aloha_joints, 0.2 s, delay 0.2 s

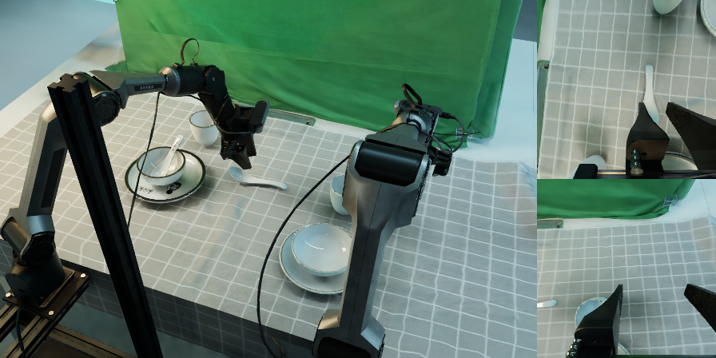R joints -2 104 -74 -2 28 -1, 459 -304 132, 53 -1 -85, -2 -100 0, 99. L joints -24 120 -96 -18 55 68, 412 45 76, 12 -36 -93, -99 -13 -7, 37. Camera -417 -340 838, 69 28 -67, 37 -93 0
[-0.427, 2.099, -1.671, -0.321, 0.954, 1.183, 0.38, -0.036, 1.816, -1.292, -0.037, 0.489, -0.019, 1.00]

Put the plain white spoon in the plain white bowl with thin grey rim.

[-0.427, 2.117, -1.697, -0.343, 0.975, 1.203, 0.38, -0.036, 1.816, -1.292, -0.037, 0.489, -0.019, 1.00]
